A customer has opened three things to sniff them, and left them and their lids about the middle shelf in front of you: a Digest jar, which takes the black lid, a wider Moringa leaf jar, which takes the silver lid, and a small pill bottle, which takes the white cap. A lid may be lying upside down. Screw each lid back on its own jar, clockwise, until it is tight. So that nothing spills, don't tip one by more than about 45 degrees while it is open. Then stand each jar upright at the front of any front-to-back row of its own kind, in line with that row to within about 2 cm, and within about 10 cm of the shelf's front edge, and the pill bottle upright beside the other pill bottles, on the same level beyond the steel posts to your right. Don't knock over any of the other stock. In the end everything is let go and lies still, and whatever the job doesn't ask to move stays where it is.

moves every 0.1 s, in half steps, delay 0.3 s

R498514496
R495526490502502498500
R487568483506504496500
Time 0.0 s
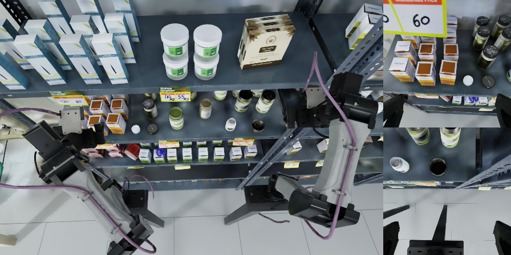C561 R591652344495589546600503506090 L412653336493555583600503507090

R481596479512506495500
R478618495516508493500
R481620519522512493500
R485616553528514494500
R487614577530518496500
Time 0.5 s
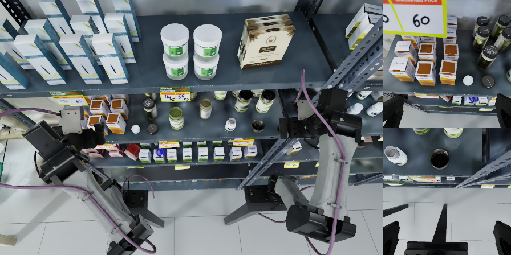C561 R587666339495589546600502506090 L412653336493555583600503507090

R490600602534520498500
R490586620538522500500
R489572634540520503500
R489564642540518505500
R490534626540516505500
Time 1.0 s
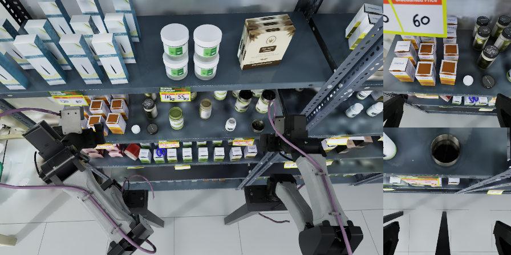C561 R581695344498586552600499506090 L412653336493555583600503507090

R493508610540512505500
R495478580538510504500
R499472554530508502500
R500480528518506501500
R503490514510504501500
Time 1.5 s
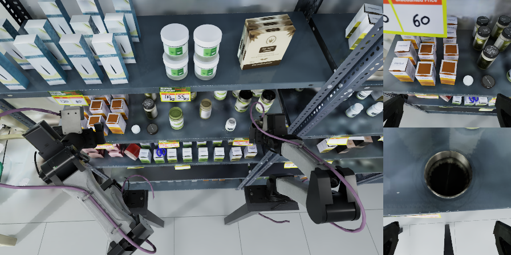C561 R579712361500581559600500499090 L412653336493555583600503507090

R504496506504504500500
R504498504
hold
R504500502
R504500502
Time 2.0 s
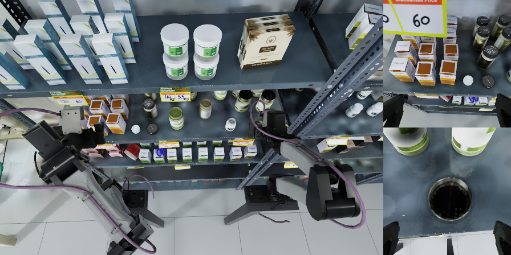C561 R579709366500575566600502498090 L412653336493555583600503507090

R504500502
R504500502
R504500502
R504500502
hold
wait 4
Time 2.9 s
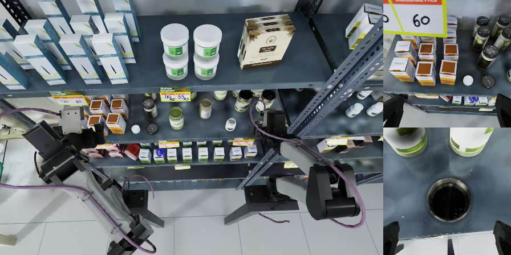C561 R579709367501575566600502497090 L412653336493555583600503507090

R500510504
R501518510
R504538526
R505548542
R505550552506498500500
R502538560510498501500
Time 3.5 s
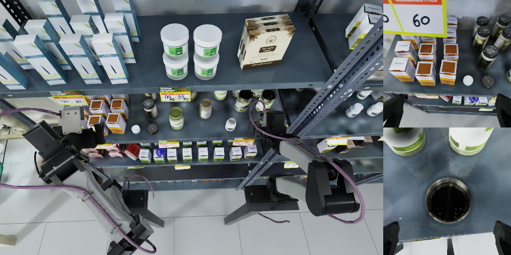C561 R579711367502576565600501496090 L412653336493555583600503507090

R498518556514496501500
R497502550516494501500
R496492536512494501500
R496492524506494500500
R495492516502494500500
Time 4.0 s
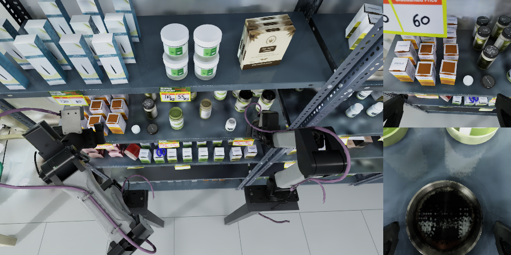C561 R580723374503577564600501494090 L412653336493555583600503507090

R495492514
R495492514
R495494512
R495492512
R497494510
R497496508
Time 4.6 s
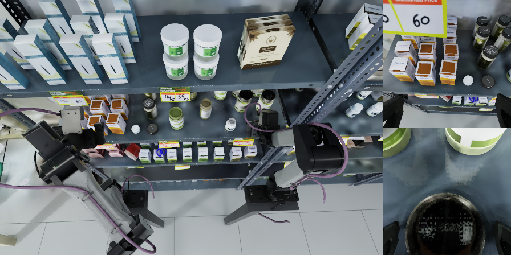C561 R580723376503575566600501494090 L412653336493555583600503507090

R498496506
R498496506
R498496506
R498496506
R498496506
R498496506
R498498506
hold
R498502498
R498504496
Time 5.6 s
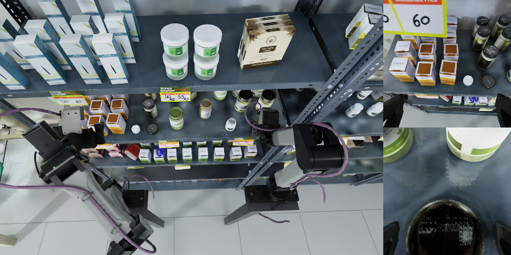C561 R580722377502574567600501496090 L412653336493555583600503507090

R498502498
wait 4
R498502498500500500460
R500502498500500500460
R500502498500500500479
R500502498500500500488
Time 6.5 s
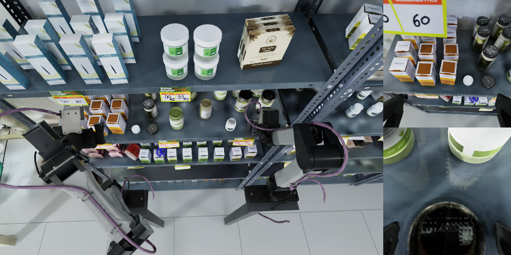C561 R580722377501574567600501496080 L412653336493555583600503507090

R498502498500500500489
R498502498500500500489
R500494496 L516504505502506502500
R501486492 L530508508506512502500
R489466483504500506490 L573518519514528505500
R477444477507500512490 L600518528524536508500
R444430464516500533490 L626518534534546506500
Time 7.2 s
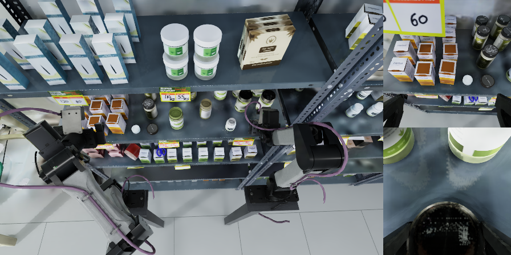C561 R580722377502575566600501496062 L414654336495556583600502505090

R411434450519498551490 L620512538542540503500
R386446435514494571490 L614504537546534495500
R376450432511492583490 L616494537551532487500
R372444436504488588490 L620486534552534475500
R368440437500486592490 L628480528552538467500
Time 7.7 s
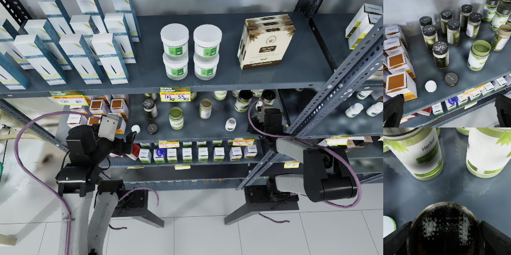C561 R572708374489565575599516500062 L441666338529548582593507463090

R367432441494480594490 L637472517551544457500
R367428443490478596490 L646466505547552451500
R369422446484472593490 L651460494544556445500
R369416446482468593490 L652448480542562439500
R369408446476462589490 L628426474540554438500
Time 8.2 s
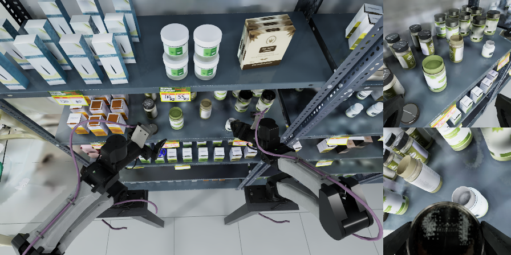C561 R548697362451547574577562512062 L468678341560531574576508435090

R369406444472458586490 L608412471538548438500
R373398444471454580490 L574410473535536448500
R375384448473452578490 L540404476531522456500
R400382460482460567490 L515402483528512462500
R426392467488468557490 L507428486520508473500
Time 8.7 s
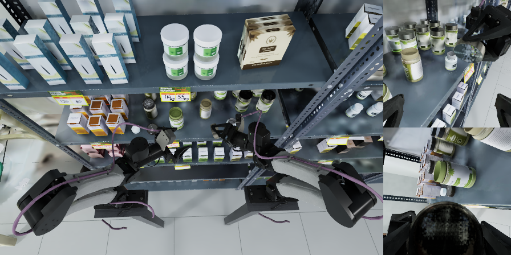C561 R523688352419526552536593509062 L492687340583516554555500416090

R461416478495480540490 L503456488513506485500
R481440485500488526490 L503474490507504490500
R491456489505494518490 L503482492504504492500
R495466492505496512490 L503482492504504492500
R494472494505496510490 L503482492504504494500
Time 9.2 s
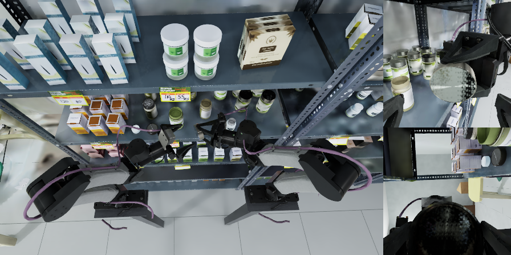C561 R507678347405507532506600497062 L495677339587498550550502413090

R496476494505498508490 L503486492504504494500
R496476496505498508490 L503486492504504494500
R496476496505498508490 L503486492504504494500
R496476496505498508490 L503488492504504494500
R496476496507498508490 L503488492502504496500
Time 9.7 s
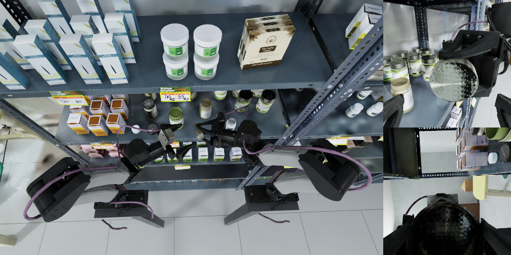C561 R506676346405504530503600497062 L495676339587497550550502413090

R496476496507498508490 L500490494
R496476496507498508490 L500490494
R496476496505498508490 L500490494
R496478496505498508490 L500490494
R496478496505498508490 L500490494
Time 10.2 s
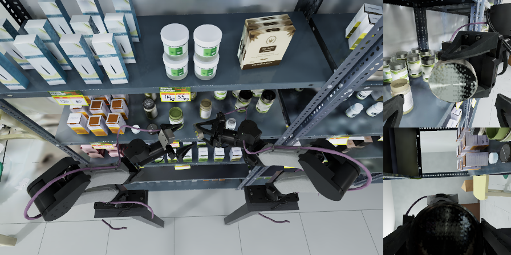C561 R506676346405503530503600497062 L495676339587496549549502413090

R498478496506498506490 L500490494
R498478496506498506490 L500490494
R498478496506498506490 L500490494
R498478496506498506490 L500490496
R498478496506498506490 L500490496
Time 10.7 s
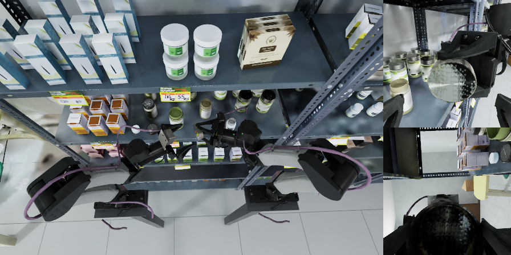C561 R506676346405503530502600497062 L495676339587496549549502413090

R498478496506498506490 L500490494
R498478496506500506490 L500490494
R498480498506500506490 L500490496
R498484498506500506490 L500490496
R500488500 L500490494
R500492500 L500490494
R500496500 L500490496
L500490496
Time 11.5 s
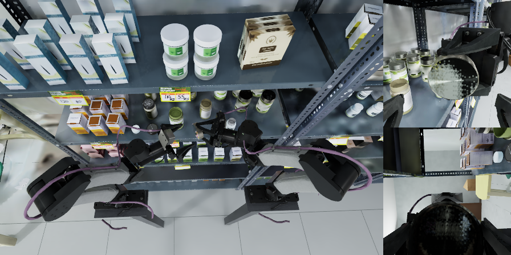C561 R506674346404501529500600499062 L495676339587496549549502413090

L500490494
L500490496
L500490496
L500490494
L500490494
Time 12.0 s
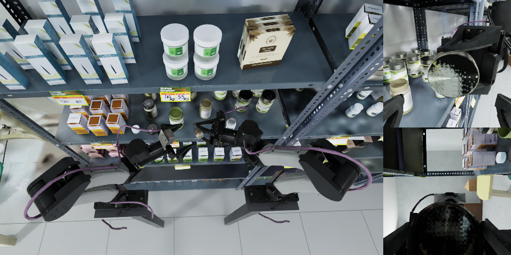C561 R506673346404499529499600500062 L495676339587496549549502413090

R500506500 L500490496
R500506500 L500490496
R500504498 L500490496
R500504498 L500490494
R500504498 L500490494
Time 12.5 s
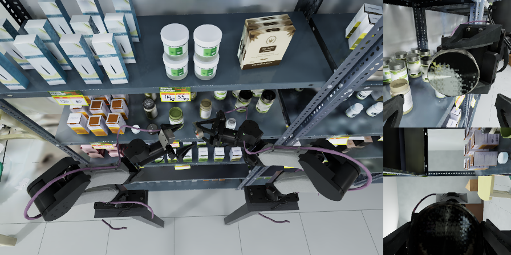C561 R506673346404498529498600500062 L495676339587496549549502413090

R500504498 L500490496
L500490496
L504490496
R502504500 L508490499
L520488505
R502504500 L531488512502504500500
R502504500 L543480519
R502504500 L545470521504504498500
L537476516
R502504500 L527482514
R502504500 L518492507
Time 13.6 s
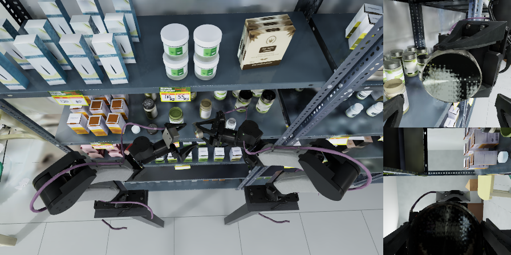C561 R505673345404499529499600500062 L500677340588498547547501412090

L512494505
L508488504
L506488504
L506488504
L506486504
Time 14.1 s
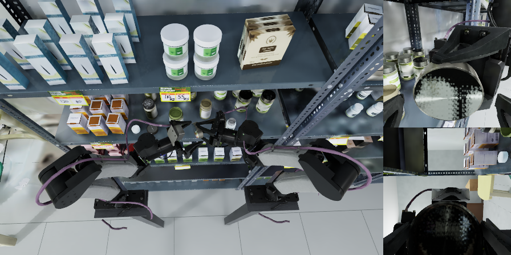C561 R506673345404499529499600500062 L504676341589499545545501411090

L506488504
L506488504
L506486504
L506486504
L506486504
L506486506
L506486504
L506488504
L504492504
L504492504
L504492504
L504492504
L504492504
L504494504
L502496502
hold
